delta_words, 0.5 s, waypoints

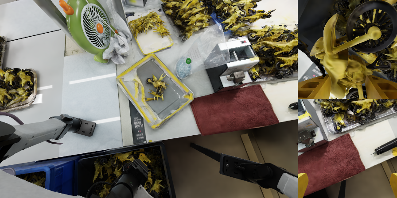R 479 237 93, 12 88 45, 97 -1 -23, 94. L -77 437 -149, 7 100 5, -63 8 -77, 37. Camera 540, -7 96 26, 100 7 0

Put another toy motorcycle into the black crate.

R right 0 tipaway 0 open 1 L right 2 down 19 near 85 tipnear 1 ccw 2 tipleft 2 close 37
